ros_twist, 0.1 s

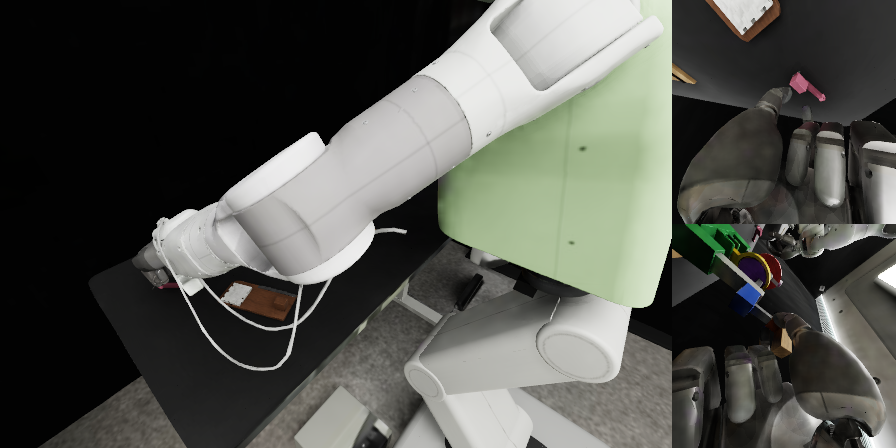R 483 -89 194, 17 95 -24, -98 18 1, 16, tips -42 -83 194, -42 -107 195, -24 -79 96, -4 -83 91, 16 -88 80. L 532 444 71, 23 -15 -96, 79 60 10, 30, tips -45 75 197, -44 113 197, -25 76 99, -5 79 94, 14 82 85. Camera -67 610 564, 53 -62 -57, -76 -65 0

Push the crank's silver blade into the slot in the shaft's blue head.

right_twist: {linear: {x: 0.000, y: 0.000, z: -0.027}, angular: {x: 0.00, y: 0.00, z: 0.00}}
right_gripper: {position: 0.000}
right_thumb: {thumb_x: 0.000, thumb_y: 0.000, thumb_z: 0.000}
right_index: {index_x: 0.000, index_y: 0.000, index_z: 0.000}
right_middle: {middle_x: 0.000, middle_y: 0.000, middle_z: 0.000}
right_ring: {ring_x: 0.000, ring_y: 0.000, ring_z: 0.000}
right_little: {little_x: 0.000, little_y: 0.000, little_z: 0.000}
left_twist: {linear: {x: 0.000, y: 0.000, z: 0.000}, angular: {x: 0.00, y: 0.00, z: 0.00}}
left_gripper: {position: 0.032}
left_thumb: {thumb_x: 0.000, thumb_y: 0.000, thumb_z: 0.000}
left_index: {index_x: 0.000, index_y: 0.000, index_z: 0.000}
left_middle: {middle_x: 0.000, middle_y: 0.000, middle_z: 0.000}
left_ring: {ring_x: 0.000, ring_y: 0.000, ring_z: 0.000}
left_little: {little_x: 0.000, little_y: 0.000, little_z: 0.000}
